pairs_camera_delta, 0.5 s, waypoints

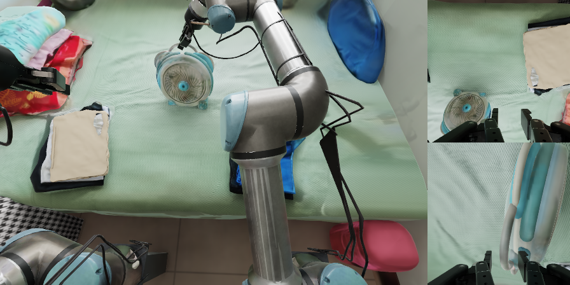R -135 -416 835, -51 28 82, -10 92 -37, 40. L -346 -117 437, 2 1 100, -100 0 2, 34. Camera 799, 0 -47 -88

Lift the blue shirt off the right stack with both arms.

R: position x=+31 y=-6 z=-52 rotation rx=-0.8 ry=+0.3 rz=+0.9 grip=+1 | L: grip=-1
